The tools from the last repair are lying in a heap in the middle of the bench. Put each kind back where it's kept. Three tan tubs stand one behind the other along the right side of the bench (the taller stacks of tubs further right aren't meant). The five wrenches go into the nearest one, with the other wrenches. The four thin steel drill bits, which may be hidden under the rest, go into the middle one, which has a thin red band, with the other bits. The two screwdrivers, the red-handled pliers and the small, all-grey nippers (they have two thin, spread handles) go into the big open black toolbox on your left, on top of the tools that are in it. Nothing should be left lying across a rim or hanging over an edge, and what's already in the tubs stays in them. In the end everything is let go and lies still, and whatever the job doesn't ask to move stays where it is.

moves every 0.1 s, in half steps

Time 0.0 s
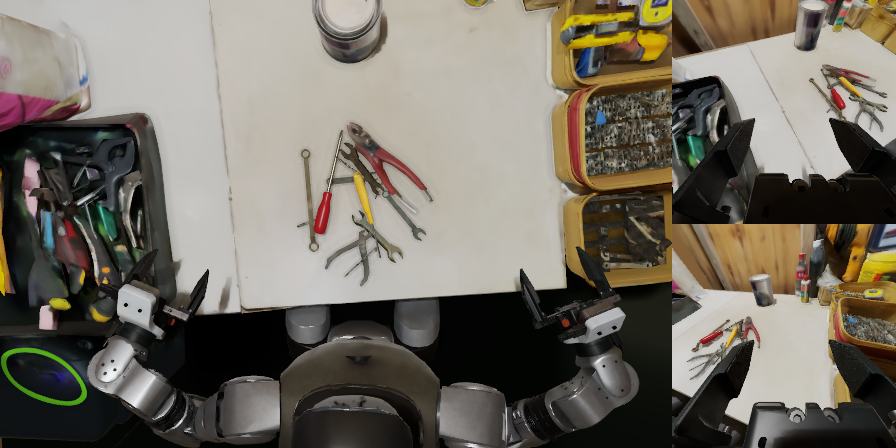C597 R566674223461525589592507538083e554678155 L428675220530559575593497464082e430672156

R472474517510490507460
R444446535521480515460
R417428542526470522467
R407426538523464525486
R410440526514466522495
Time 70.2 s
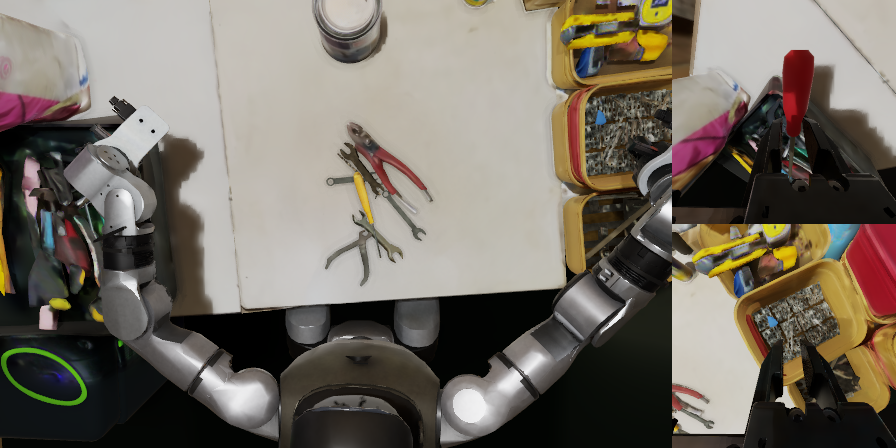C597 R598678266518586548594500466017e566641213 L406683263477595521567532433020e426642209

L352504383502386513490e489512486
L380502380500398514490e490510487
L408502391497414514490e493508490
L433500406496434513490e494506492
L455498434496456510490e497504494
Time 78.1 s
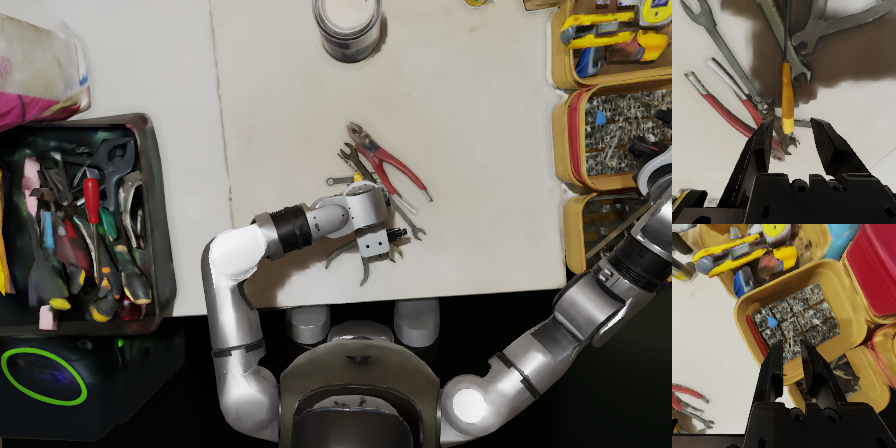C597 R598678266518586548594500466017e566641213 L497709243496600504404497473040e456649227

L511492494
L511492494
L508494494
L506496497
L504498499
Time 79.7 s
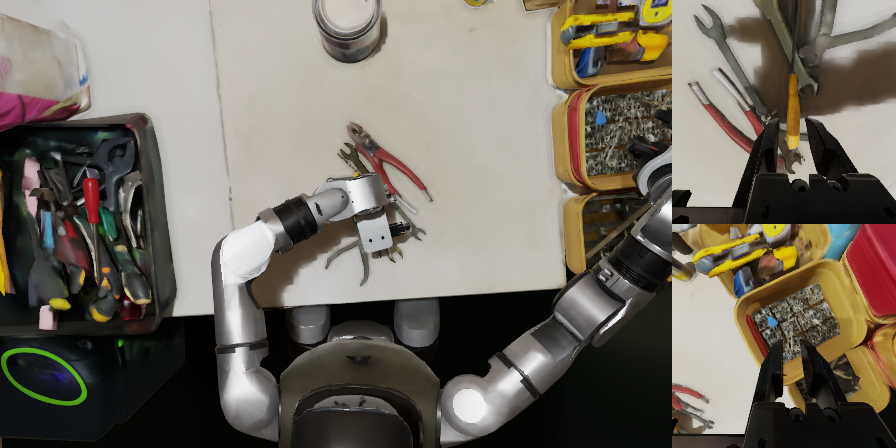C597 R598678266518586548594500466017e566641213 L499713241501600491404499472028e459652226

L499528496
L493526499
L492524500
L493520499
L492514500
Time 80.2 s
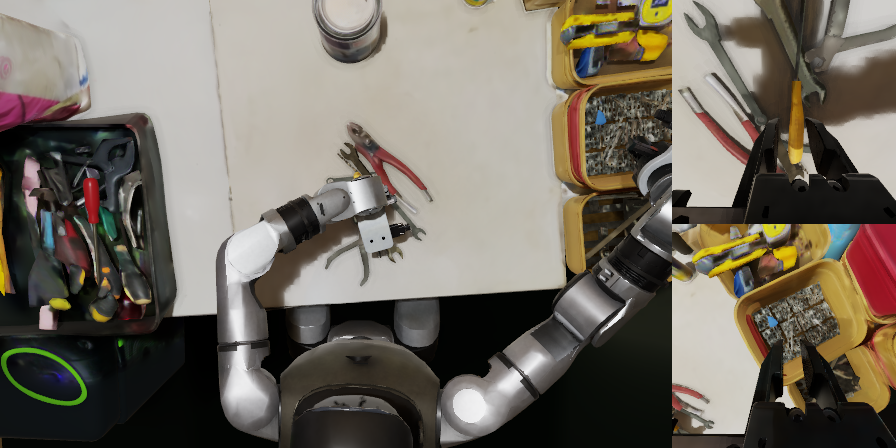C597 R598678266518586548594500466017e566641213 L499717240502599490404499472028e460654226

L492508500501500504472
L492508500500500503472
L493508501500500503486
L492508500500500503486
L492506500500500503486
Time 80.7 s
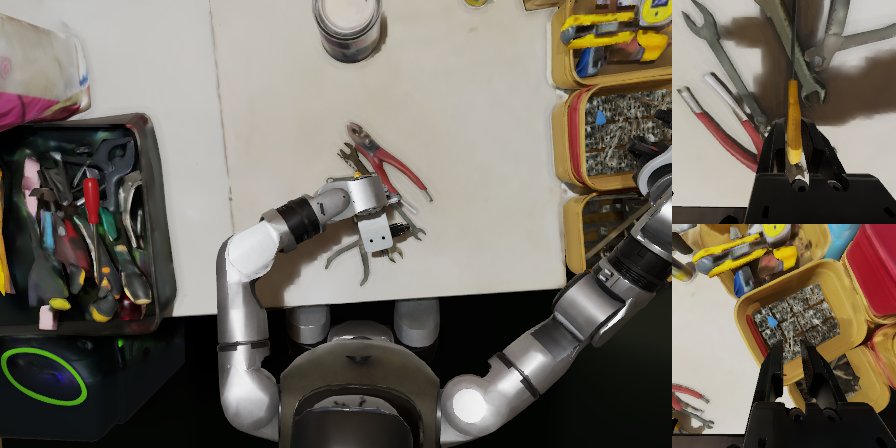C597 R598678266518586548594500466017e566641213 L499717240502599490404499472015e460654226

L493486501
L493466501
L494428500
L507398496
L510384496e489422506
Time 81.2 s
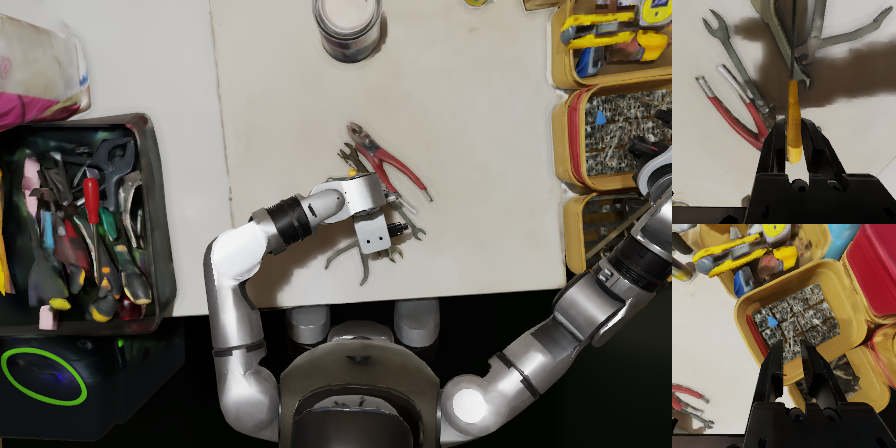C597 R598678266518586548594500466017e566641213 L497708242500600492404497471015e457649227

L511382491e494416503
L506424489
L501470487493500499490
L503494491
L503494497
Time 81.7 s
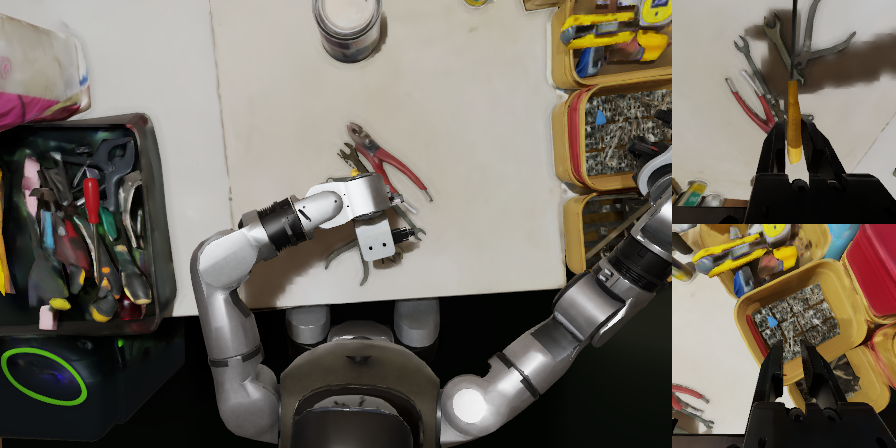C597 R598678266518586548594500466017e566641213 L498694241501600491404498472015e456639227

L503494497
L501496499
L501496499
L503496500
hold
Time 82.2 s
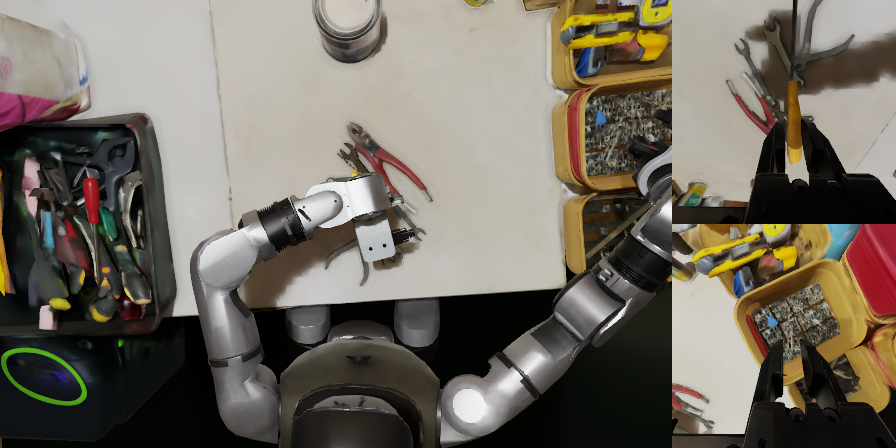C597 R598678266518586548594500466017e566641213 L499693241501599490404498472015e456639227

hold
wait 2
L496498507501494499490e496500499
L480500526503478497490e483502497
L458500551504454496490e467504493
L430502577504428493490e452508489
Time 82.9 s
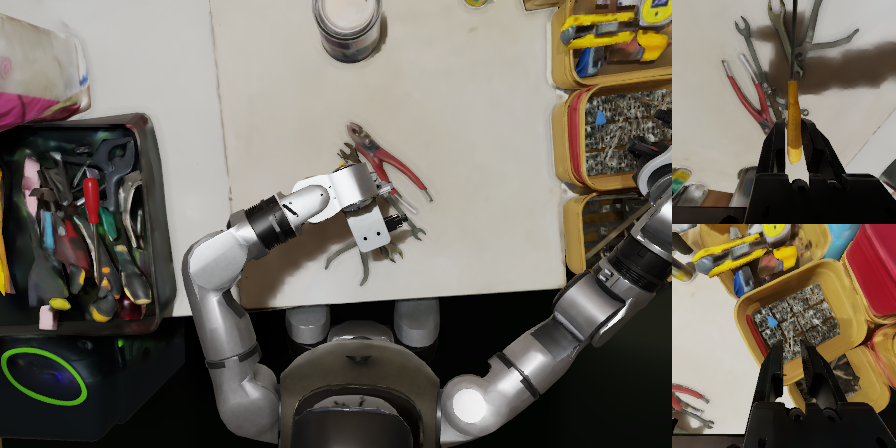C597 R598678266518586548594500466017e566641213 L495693244503600492408499461015e454638226

L393504594506406491490e439510482
L353504602508388491490e428510474
L310504597513374496490e420508464
L269502579514364500490e420506456
L236498544514360506490e424504446
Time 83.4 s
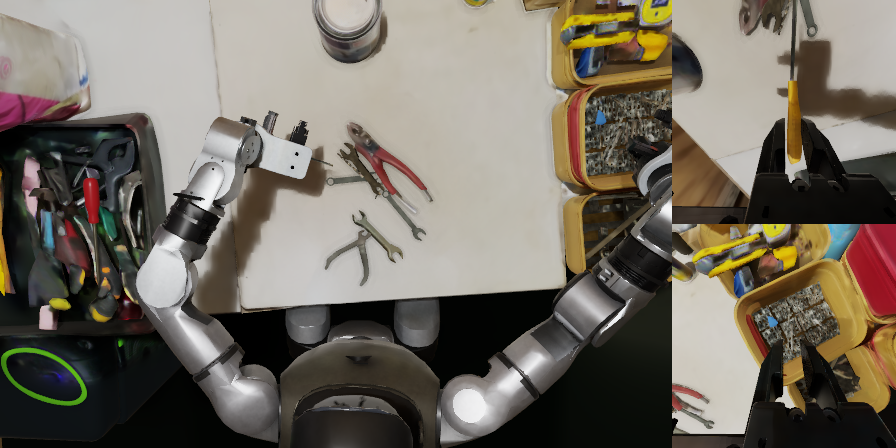C597 R598678266518586548594500466017e566641213 L454694265507599507480508402015e436640218

L206490503516354513490e427500437
L195482454517354517490e433494429
L211472407516362521490e444490428
L313478426510410515490e466492452
L334472404507416518490e474492455
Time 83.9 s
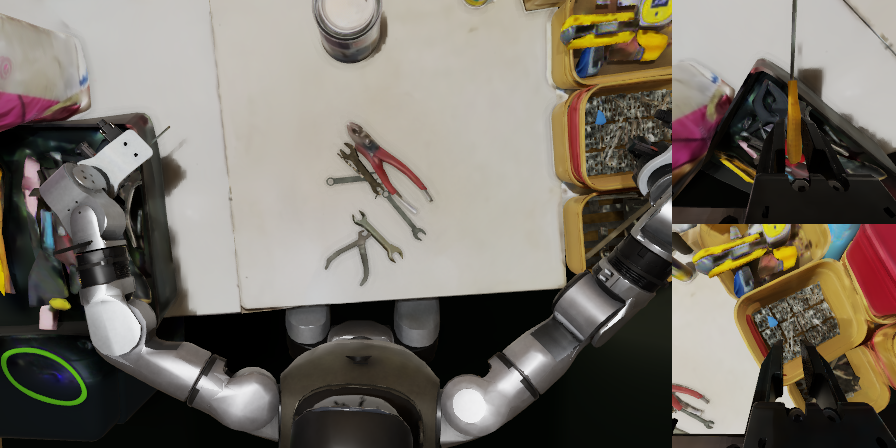C597 R598678266518586548594500466017e566641213 L398688254484598515566522428015e423638204

L332466374507412521490e477488449
L312454335507400527490e474484438
L346450338506410525490e481484445
L397462368502434521490e488490461
L434474407499456516490e494492475
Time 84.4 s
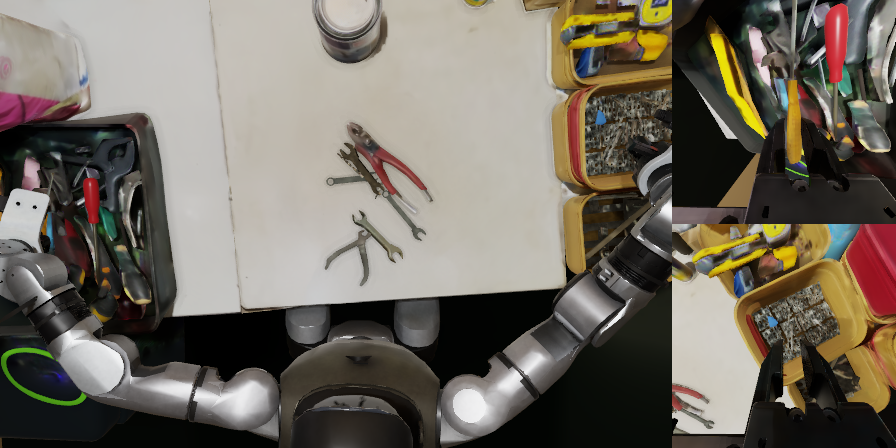C597 R598678266518586548594500466017e566641213 L369679227464593507590536477015e419635194

L466488447496478510490e497498489
L483498472494490506490
L487502479493494504490
L490502482493496504490
L490502482493498504490
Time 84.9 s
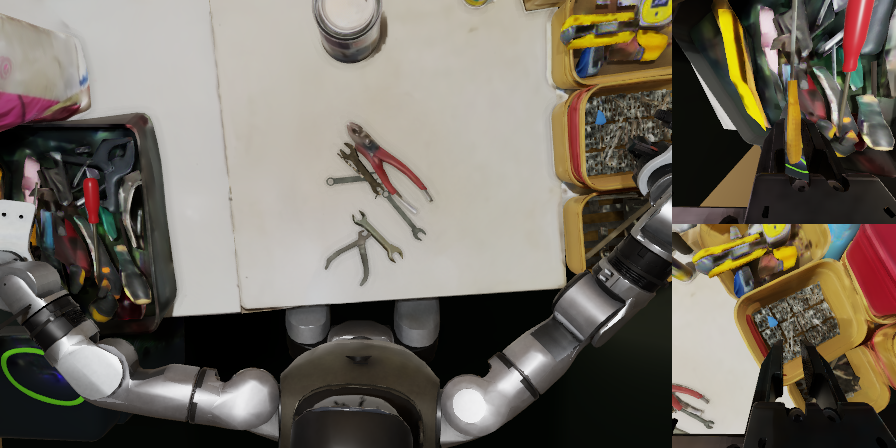C597 R598678266518586548594500466017e566641213 L366677223462592505591539486015e419635193

L490502482493498504490
L490502485493498504490
L493502487494498503490
L494500492
hold
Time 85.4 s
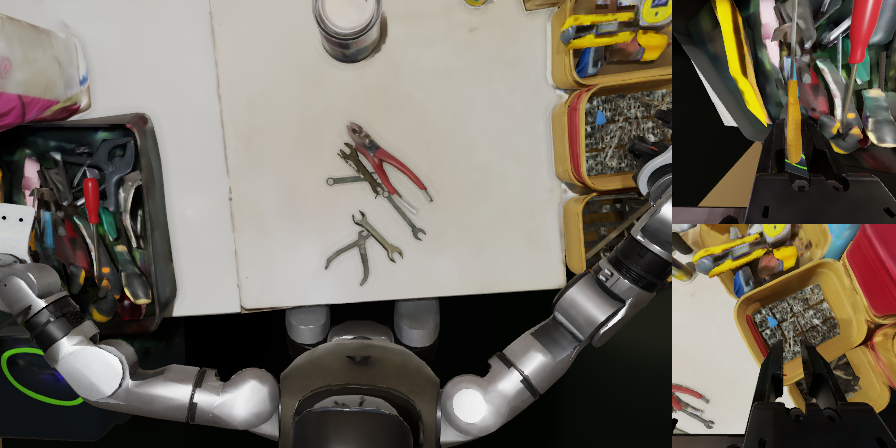C597 R598678266518586548594500466017e566641213 L365677221460592503591540485015e419635192

hold
hold
hold
L501512501
L500524500
L501534501
